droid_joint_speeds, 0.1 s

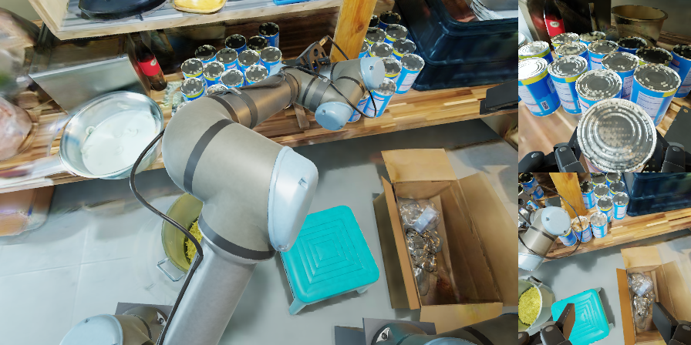R joints -73 -55 -112 -78 84 16, 376 -359 415, 45 1 -89, -2 -100 -2, 87. L joints -119 -143 -67 -55 145 -82, 737 -11 104, 47 69 -55, 82 -57 -1, 74. Camera 80 -4 763, 45 6 -89, 6 -100 -4

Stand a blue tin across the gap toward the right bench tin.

[0.00, 0.00, 0.00, 0.00, 0.00, 0.00, 0.00, -0.02, 0.04, -0.04, -0.02, 0.00, -0.03, 0.40]
